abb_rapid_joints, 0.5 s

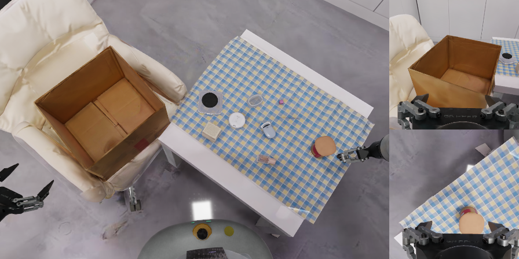R joints -71 -51 -4 114 -64 23 17, 324 -474 150, 17 2 -99, -18 98 -1, 103. L joints 129 -43 -106 -122 -54 30 47, 339 414 258, 73 -40 -56, -50 -87 -3, 104. Camera 171 18 1075, 28 -3 -96, -10 -99 0
T_ROB_R: MoveAbsJ [-71.2,-51.4,-4.1,114.2,-64.1,23.1,16.8], vmax, fine, tool0;
T_ROB_R: g_MoveTo 103.4;
T_ROB_L: MoveAbsJ [129.0,-42.8,-106.5,-121.6,-53.8,29.7,47.0], vmax, fine, tool0;
T_ROB_L: g_MoveTo 103.6;

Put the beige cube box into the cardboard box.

T_ROB_L: MoveAbsJ [119.4,-18.2,-92.9,-122.0,-50.7,22.1,39.6], vmax, fine, tool0;
